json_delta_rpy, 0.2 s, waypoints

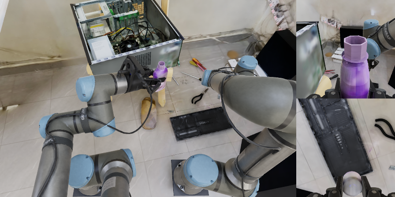R 420 -481 281, -1 0 -100, 99 -14 -1, 30. L 332 -78 609, 46 -81 -37, -87 -49 -1, 37. Camera -113 -17 1182, 51 -2 -86, -1 -100 2

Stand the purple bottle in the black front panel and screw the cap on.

{"right": {"position": {"x": 0.0, "y": -0.1, "z": -0.1}, "grip": 0.01}, "left": {"position": {"x": 3.3, "y": -26.3, "z": -35.4}, "rotation": {"roll": 0.0, "pitch": 0.2, "yaw": 0.0}, "grip": 0.00}}
